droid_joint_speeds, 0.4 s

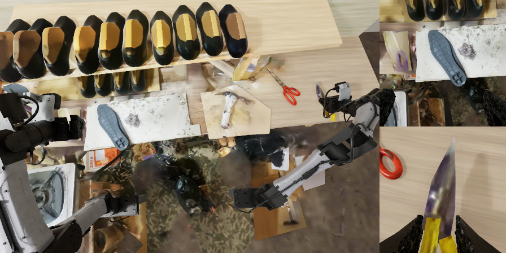R joints -53 152 134 -55 -37 -58, 425 -699 30, 63 18 -76, 20 -98 -6, 36. L joints 13 76 99 -84 6 11, 273 353 316, 49 0 -87, -1 -100 -1, 94. Camera 67 -20 878, 30 -2 -96, -6 -100 0

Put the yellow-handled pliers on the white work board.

[0.00, -0.03, -0.01, -0.01, 0.01, 0.00, 1.00, 0.00, 0.00, 0.00, 0.00, 0.00, 0.00, 0.00]
